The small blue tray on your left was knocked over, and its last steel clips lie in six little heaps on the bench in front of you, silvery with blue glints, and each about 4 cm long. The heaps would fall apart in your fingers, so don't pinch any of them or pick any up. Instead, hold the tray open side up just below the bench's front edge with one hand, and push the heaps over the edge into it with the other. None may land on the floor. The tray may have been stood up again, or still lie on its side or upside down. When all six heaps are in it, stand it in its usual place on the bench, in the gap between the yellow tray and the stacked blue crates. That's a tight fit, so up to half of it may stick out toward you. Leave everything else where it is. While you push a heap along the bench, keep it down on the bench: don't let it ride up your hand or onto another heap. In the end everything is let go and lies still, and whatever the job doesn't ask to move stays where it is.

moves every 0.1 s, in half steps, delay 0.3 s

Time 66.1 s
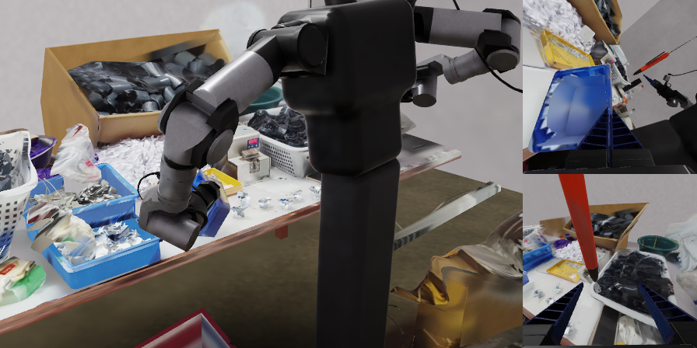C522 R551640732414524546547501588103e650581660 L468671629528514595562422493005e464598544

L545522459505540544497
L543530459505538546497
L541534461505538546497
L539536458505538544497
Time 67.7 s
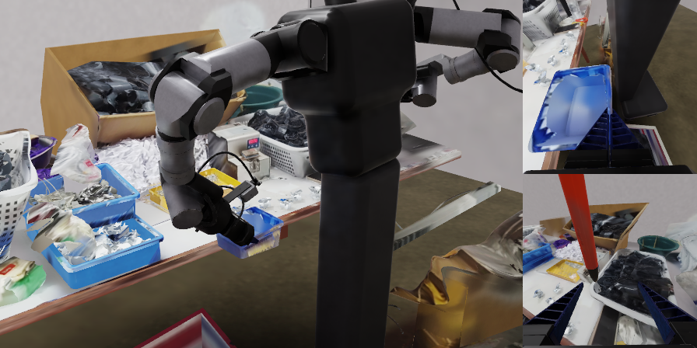C522 R551640732414524546547501588103e650581660 L494690602559561553560510421005e461583541

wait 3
R493504486504502496460 L506516504
R484508471508504495460 L511532511
R470520442513506491460 L523560522498502498497
R461530421519508485460 L530584528
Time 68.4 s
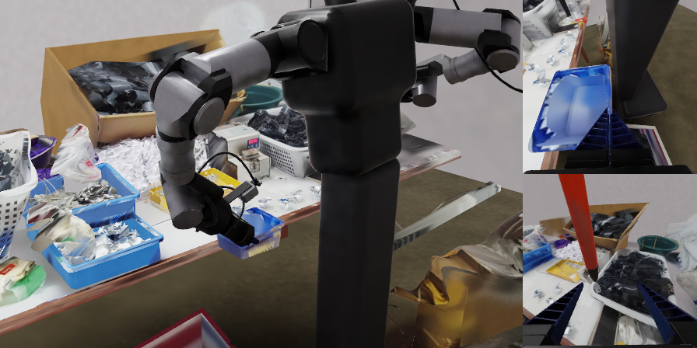C522 R551640732415524546547500588096e649582658 L495691602559561553560510421005e461585541

R470556430505508490460 L532596532
R487580447488508493460 L528600530496500500497
R504606464478506495475 L529578544494496498497
R512616475472506498493 L530556556496494498497
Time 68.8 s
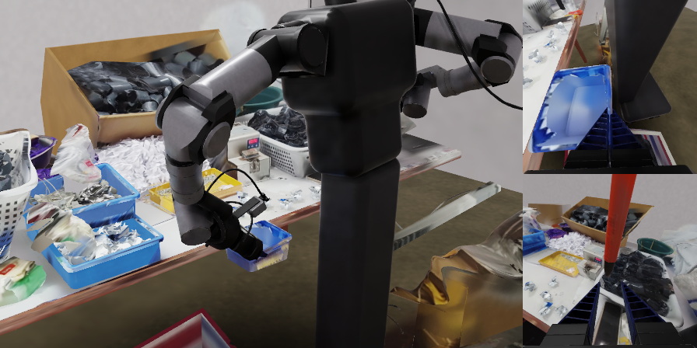C522 R545646720419526552550486585033e644587645 L501704607560561552559510420005e464598545

R513620481470506496500 L541524575
R513618481468504494500 L550500587498498500497
R502594474469504484500 L566490590500506498497
R490570469470506474500 L579492583502516496497
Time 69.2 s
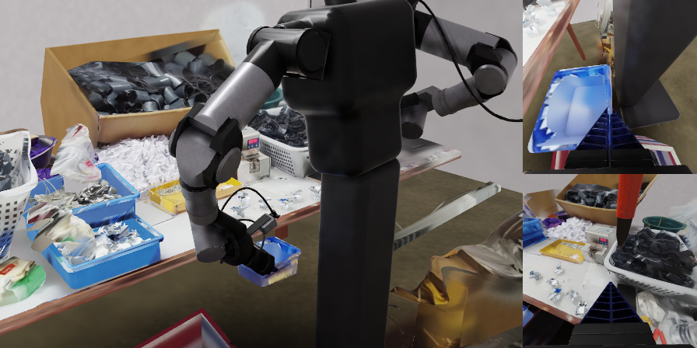C522 R546668713423538551555498584000e640595644 L508719618560561551561506421005e467614554

R468530464468506466500 L583496578502520498497
R456508461467504458500 L583500576502520500497
R447494456465504454500 L586500572502520498497
R445494450461504447500e389642567 L582502571502518500497
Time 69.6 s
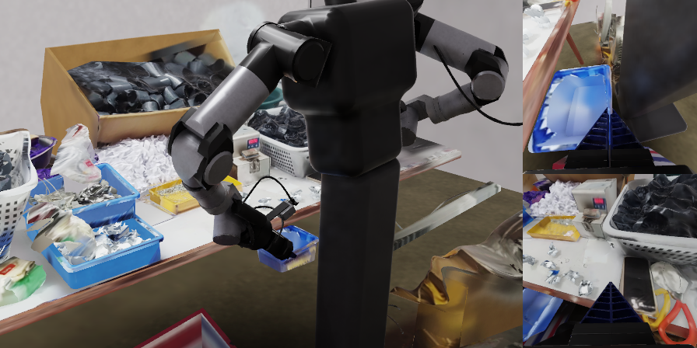C522 R547687707434561543560508580000e640603653 L522719636563561548557505418005e464620568

R443492446459504445500e337660566 L576502565500514502497
R442490442456504441500e293652577 L572502561500510500497
R447486448463500452500e309614576 L551502543e524510564
R457484457470498462500e343572578 L532504528
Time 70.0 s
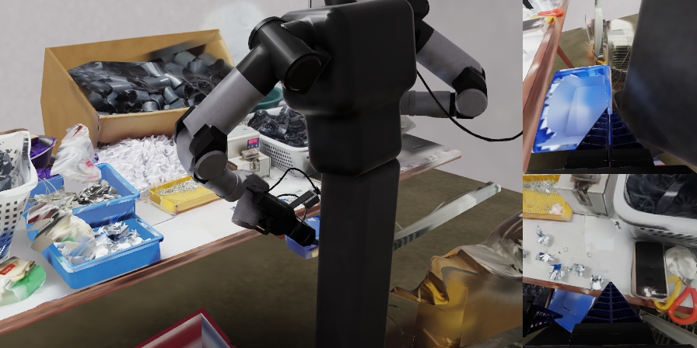C522 R542689701458585531566506575000e630618664 L540718652569560540546505412005e463625590

R471486480487498481500e415530551 L511504511
R488496501
hold
hold
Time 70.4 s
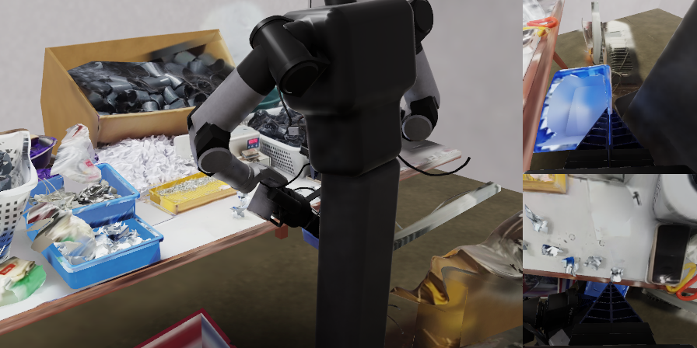C522 R534688693483598512569503572000e604636676 L551718660571560538543505410005e467627603

hold
R495508520497498488500 L504500506
R489518539496498474500 L509500511500498502497
R485530573502494466500 L513500513
R482544567498494464500e403470576 L513500511
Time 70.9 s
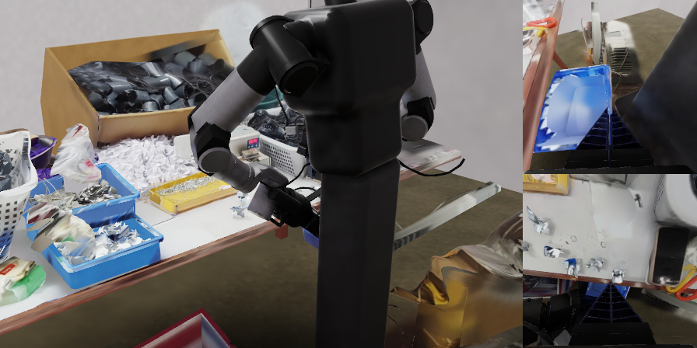C522 R533688692486599509569503572000e599636682 L551719660571560538543505410005e467627604

R492556538497498478500e441480540 L508500507
R495560520502500494500
R512544493500502498500
R515522481498504502500
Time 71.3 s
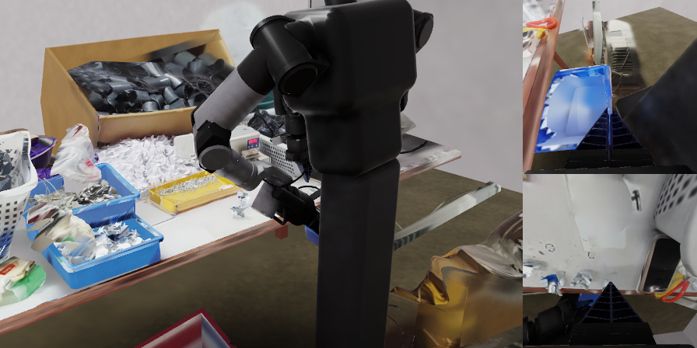C522 R531696703507600507566490574000e586629709 L553719662570560538544506410005e468627608

R524508465494506506500e533490512
R535502456492508507500e547484515
R537500454493506510500
R537502448491508509500
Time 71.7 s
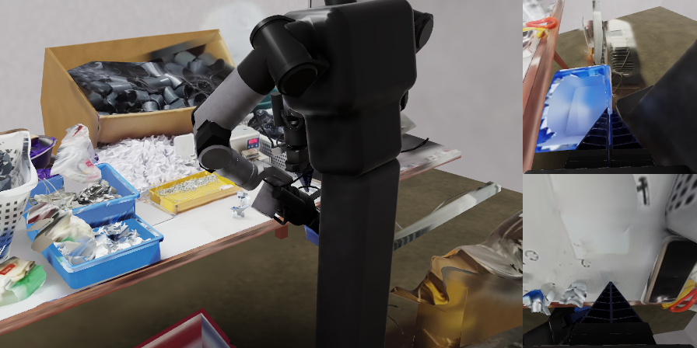C522 R532703702508600506568490572000e587628709 L553719662570561538544506410005e468627608

R537500450491508509500
R535500454493508510500
R522484469496504506500e530484506
R511470483e509482521
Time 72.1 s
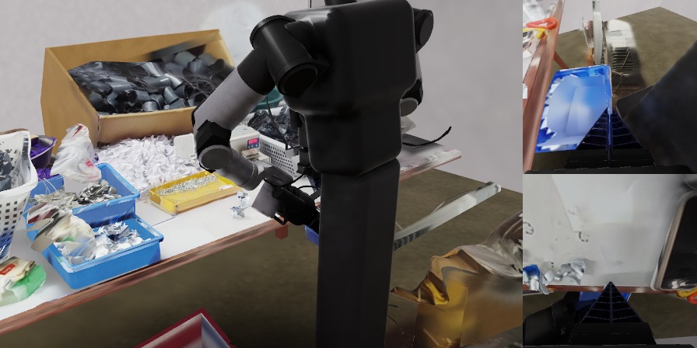C522 R540703692501600501573499568000e597626710 L553719662570560538544506410005e468627608

R480450503500500502500
R463436508
R423450515500506504500
R401470516500508504500e402496532
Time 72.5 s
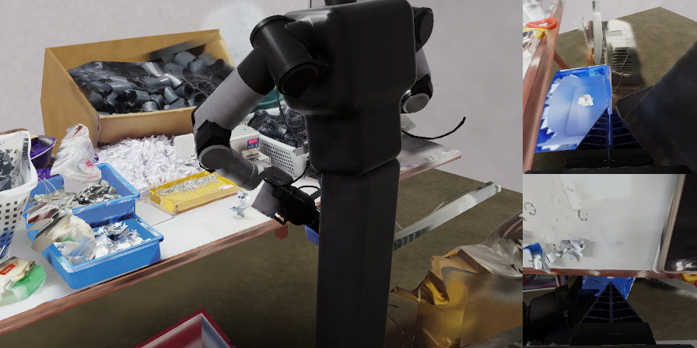C522 R544699687499600498575502566000e602624710 L553719662570560538544506410005e468627608

R415482517500506502500e411484536
R433486516
R466494506
R490498501
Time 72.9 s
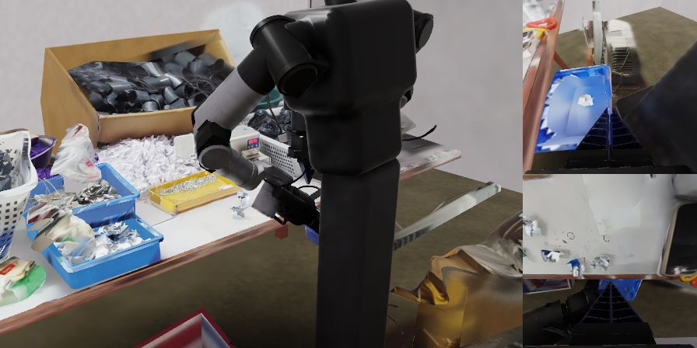C522 R529690690497600497578504563000e589624715 L553719662570560538544506410005e468627608

hold
hold
hold
R489508515502502498500 L492500493
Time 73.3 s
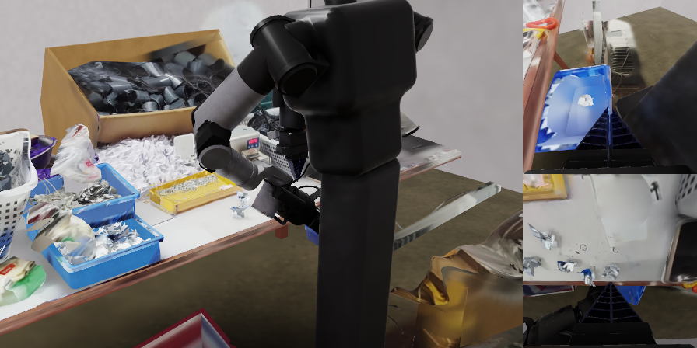C522 R523689691497600497578504563000e581623717 L553719662570560538544506410005e468627608

R476516531 L483500487500498498497
R467530540504502496500e465480518 L479502483
R465542544504502494500e459480517 L481500483
R482552531 L491498491
R495560510
R511542491
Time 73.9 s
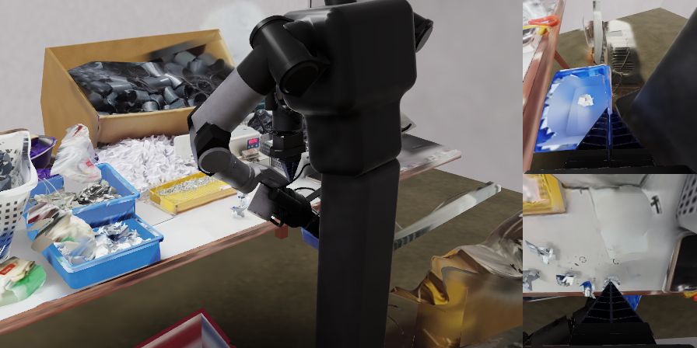C522 R517694697499600499579501562000e577621718 L550719660570560539545505411005e467627603

R517522483
R522508467498500502500
R531502456
R537502452496500504500
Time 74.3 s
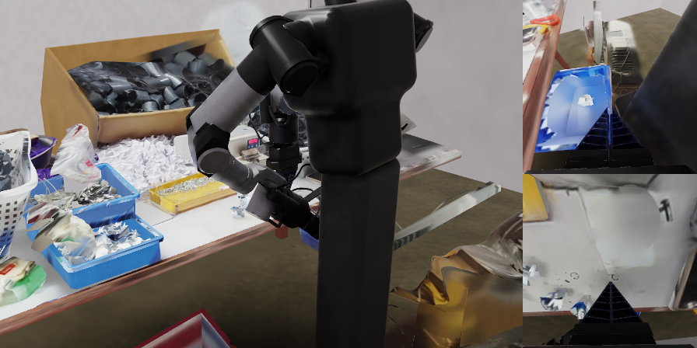C522 R517703699501600500579499562000e576622717 L549719659570560539545505411005e466627602

R537502452
R539502452e530502496
R537500450498498502500e526502498
R535500454
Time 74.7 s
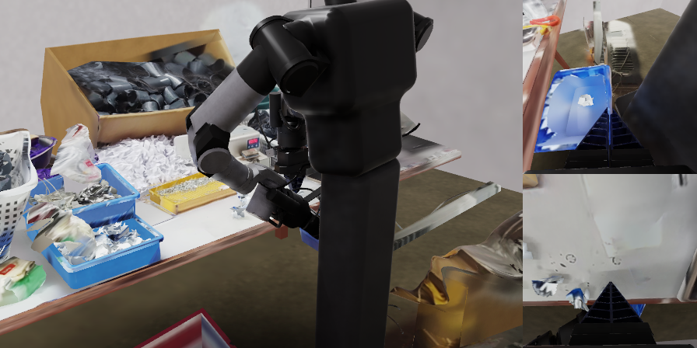C522 R523704691498600499579502561000e581624716 L549719659570560539545505411005e466627602

R535500454496498504500
R524490467
R515478481
R490454495
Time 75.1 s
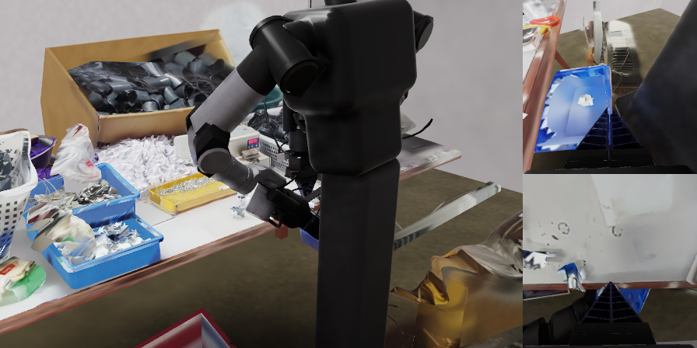C522 R530704681497600498579504561000e586625714 L549719659570560539545505411005e466627602

R476436504
R431446508497500508500 Le503504490
R406466504495500510500e427484517 Le505504490
R417480507498502506500e431480520
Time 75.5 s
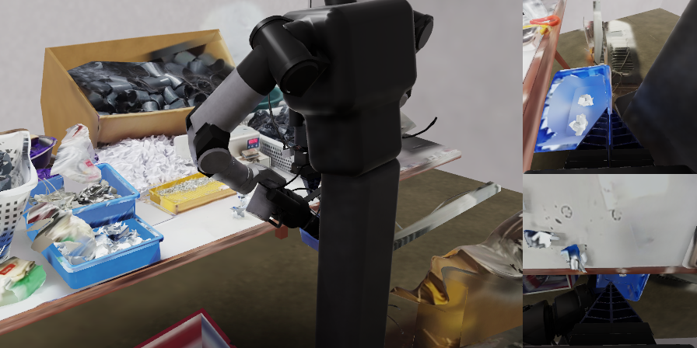C522 R532697678497600496579504562000e587624715 L549719659570560539545505411005e466627602

R437486508500500504500
R470494502
R488498501
hold
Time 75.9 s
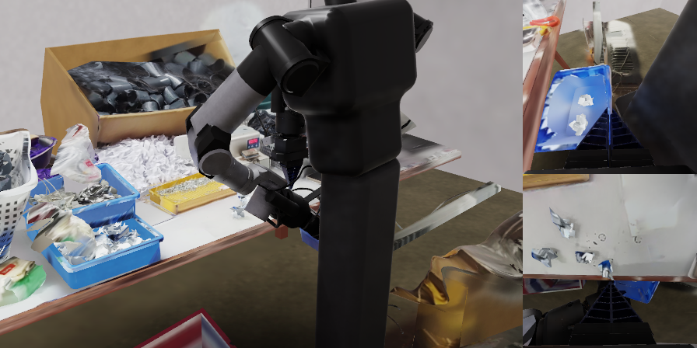C522 R516690679493600494579509561000e575622718 L549719659570560539545506411005e466627601

hold
hold
R483506515 L491500491
R468514532 L481500483
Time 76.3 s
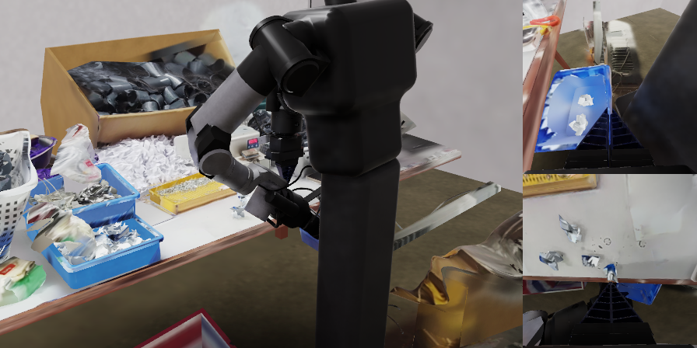C522 R514690679492600494578510561000e572621718 L549719659570560539545505411005e466627600

R463530542 L460502467
R463546540498500500500 L447500454
R480556523 L439500450500494500497
R495558508 L443496452500488500497
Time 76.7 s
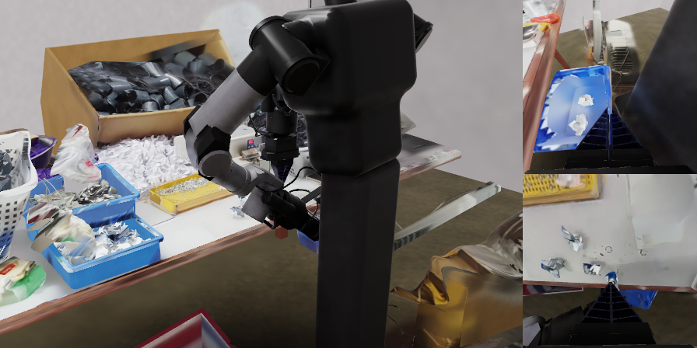C522 R509692683492599494578510562000e571621718 L546719656570560539544505411005e465627596

R517538485 L460498463498490500497
R528516474 L476498474498494500497
R533504460 L491496491
R539502454
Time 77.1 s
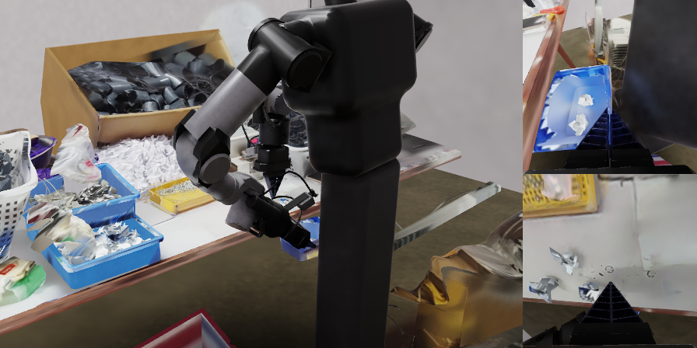C522 R506702687492599493578511562000e569622716 L533719646568561541548506413005e463624581

R541502451
R541502451
R541502451
R541500453
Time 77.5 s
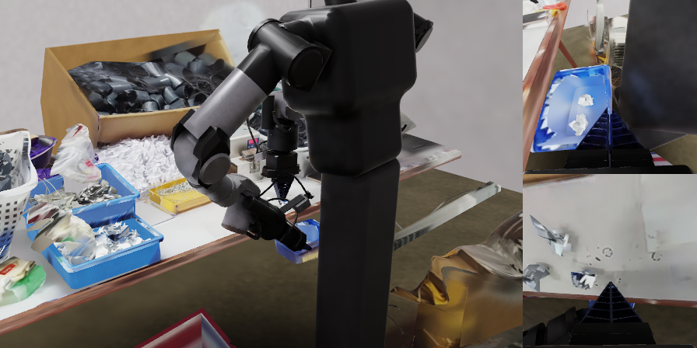C522 R512703679492599493578511561000e573624714 L531719644567561542550506413005e463623577

R528486468
R515472483
R488450503502504500500
R465434518502508498500
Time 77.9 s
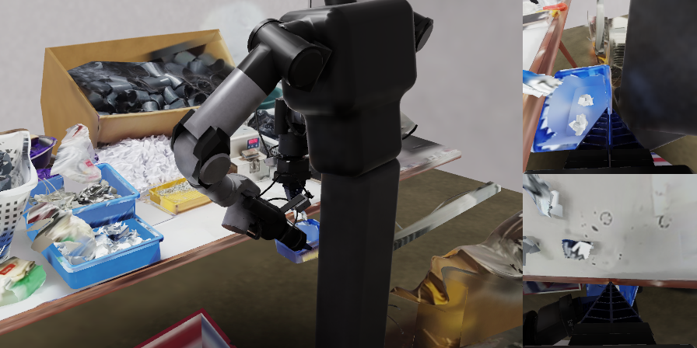C522 R519703670492599493578511562000e577627712 L531719644567561543550506413005e463623577

R428450531502514498500
R405472542504522494500
R417482539505522492500e418470505
R436486532504516494500e433464512
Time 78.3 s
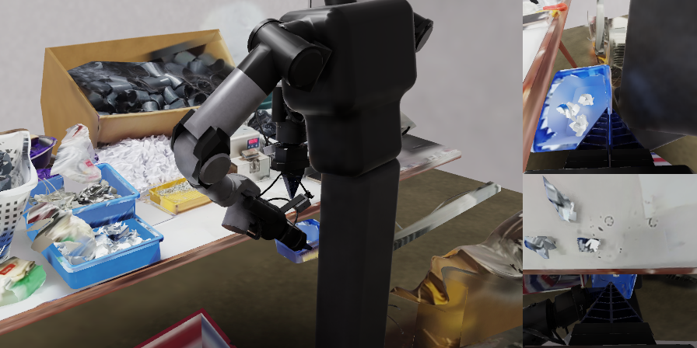C522 R516693671494600494581509558000e572625712 L531719644567561543550506413005e463623577

R469496520504506498500
R492500505
hold
hold
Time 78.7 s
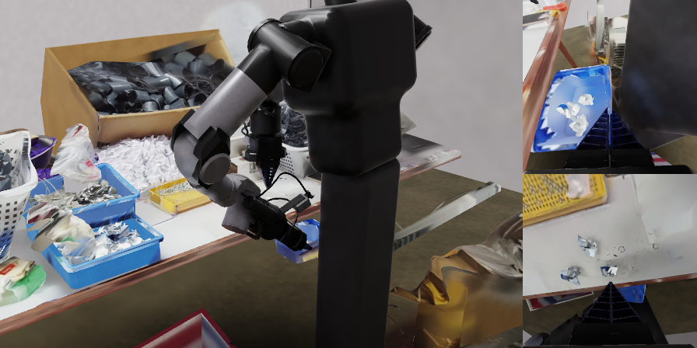C522 R500689678497600497588504548000e558620713 L531719644567561543550506413005e463623577

hold
R491510519502500498500 L492500493500498500497
R480520537504502496500 L483500487500496500497
R475536540504502494500 L477502480500494500497
R477550539e476488496 L479500483500494500497
R491556521e486496495 L487500489
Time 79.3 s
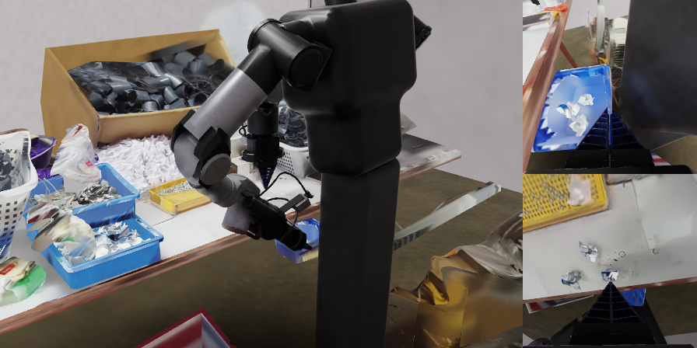C522 R499691681498600498588503548000e556619713 L530718643567560543550506414005e463623576

R499556510 L494500498
R509534483
R522512467
R525502452
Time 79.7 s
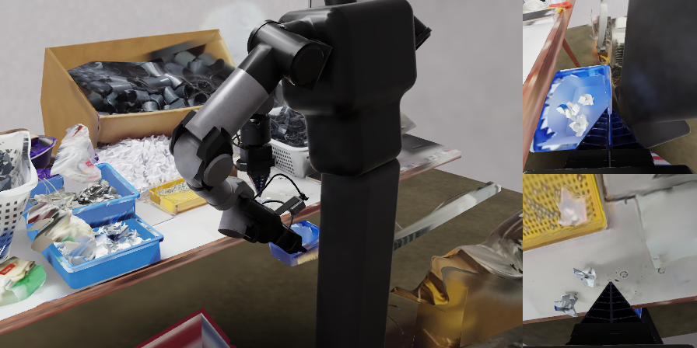C522 R495701687500600500588501547000e553618712 L527718641566560545553506415005e464622572

R528500444498498502500
R530500440496498504500
R532500442
R532500446
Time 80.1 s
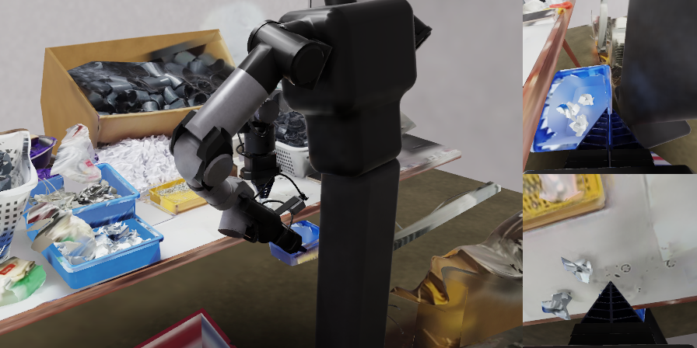C522 R499704680500600500588500547000e555621710 L527718641566560545553506415005e464622572

R530500442498498502500
R530500444496500504500
R530500446
R518484465
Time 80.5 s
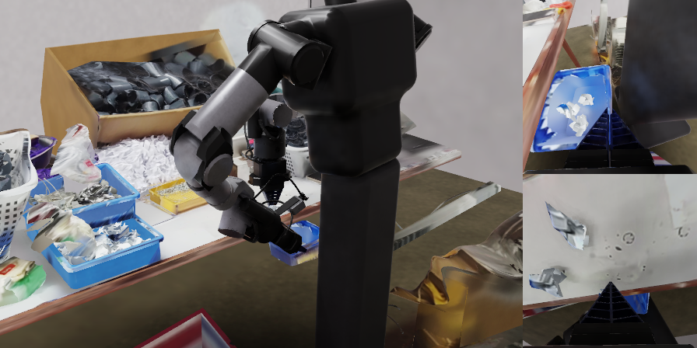C522 R505704669498600499588503547000e558625707 L527718641566560545553506415005e464622572

R509466481
R485450509502496504500e480476525
R466438528504494506500e470462536
R442454558507490510500
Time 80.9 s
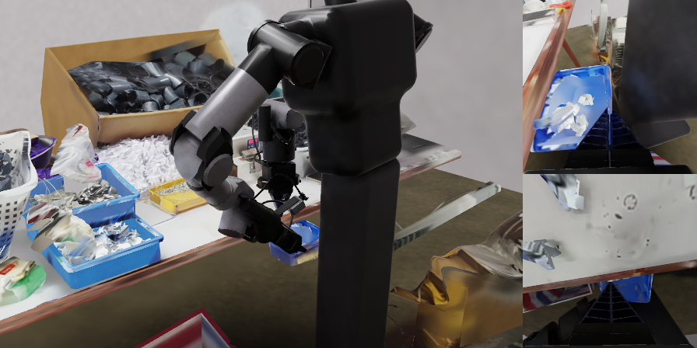C522 R510702660497600497588504547000e560626706 L527718641566560545553506415005e464622572

R423476573509486515500
R418486583513488513500
R419484581513488513500
R433486568509490511500
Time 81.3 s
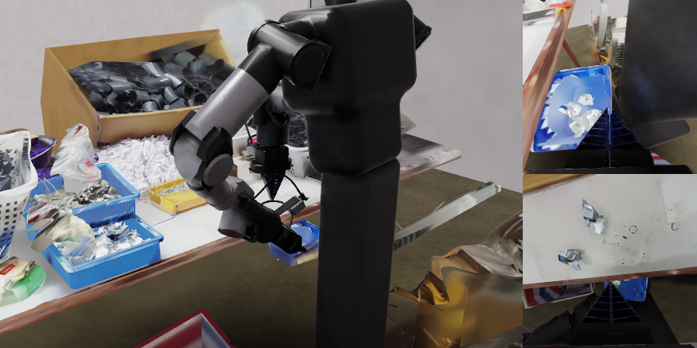C522 R502693668492600500585507553000e555620711 L527718641566560545553506415005e464622572

R450490553507494508500
R474496526504496504500
R491498509
hold
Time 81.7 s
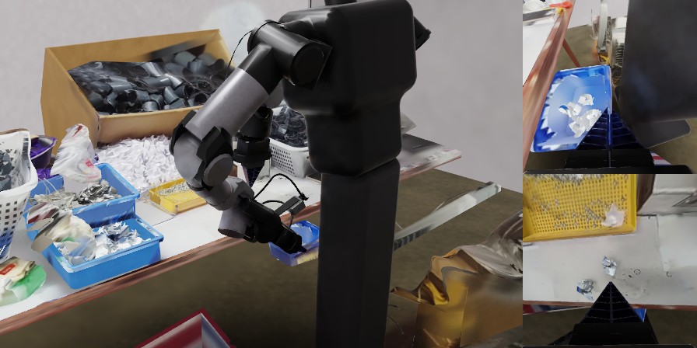C522 R487690683483598506579509561000e551615715 L527718641566560545553506415005e464622572

R496498500
R496498500
hold
hold
hold
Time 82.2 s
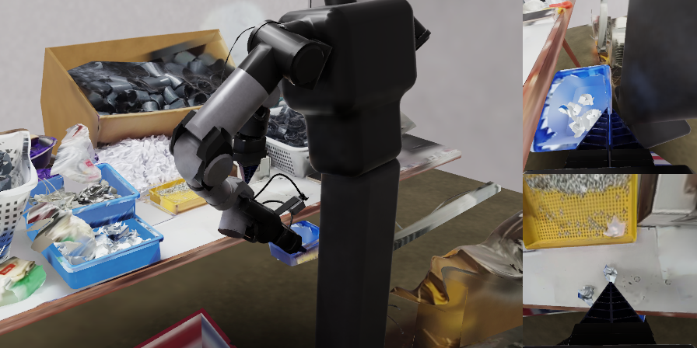C522 R485690685482598507578510562000e551614715 L527718641566560545553506415005e464622572

R485504515503502510500 L494500494500498500497
R472510530507504518500 L489500487
R469528540509504523500 L477500476498494500497
R461538544510504527500 L470498474498492500497
R482556531507504514500 L475500476498494502497
R501566510502502504500 L483498485500494500497
